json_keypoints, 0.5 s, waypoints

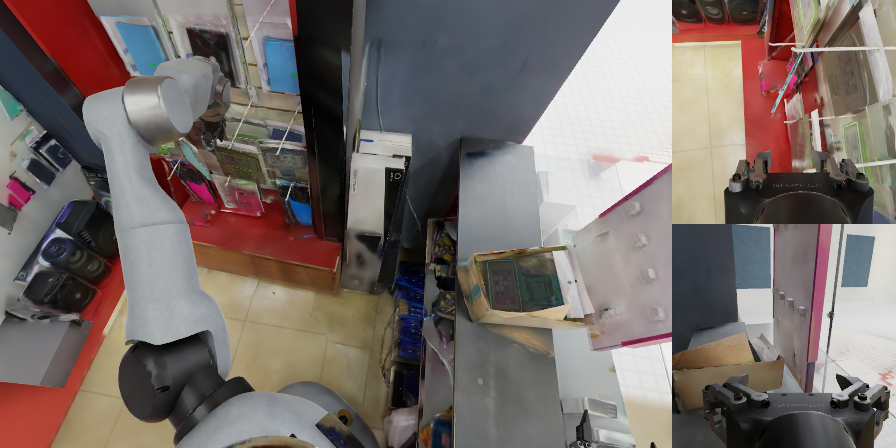R 423 -345 183, 94 24 -23, 25 -97 1, 102. L 398 801 73, 1 32 -95, 89 43 15, 50. Camera 96 19 858, 38 34 -86, 67 -74 0
{"right": {"points": [309.7, -374.4, 210.9, 407.2, -286.3, 182.1, 438.0, -404.2, 183.3]}, "left": {"points": [396.7, 763.3, 187.1, 429.2, 816.0, 78.5, 367.1, 786.4, 67.9]}}

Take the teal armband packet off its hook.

{"left": {"points": [361.7, 770.0, 174.4, 391.9, 855.4, 88.3, 322.7, 846.0, 83.2]}}
